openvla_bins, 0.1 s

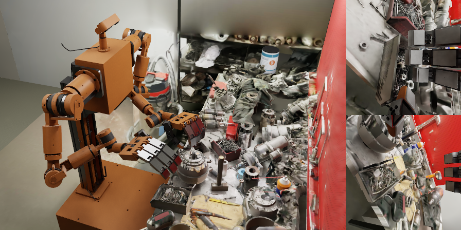R -40 206 1597, 60 63 48, -3 -59 81, 114, tips -129 -32 146, -226 -161 109, -205 -195 105, -177 -220 91. L 74 168 1876, 16 92 35, 97 -7 -24, 13, tips -135 66 122, -122 93 114, -85 106 114, -62 130 103. Camera 1281, 0 -83 -56

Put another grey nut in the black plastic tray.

128 128 128 128 128 128 255 128 128 128 128 128 128 128 128 128 128 128 128 127 136 129 128 127 130 26 128 128 128 128 128 128 128 128 128 128 128 128
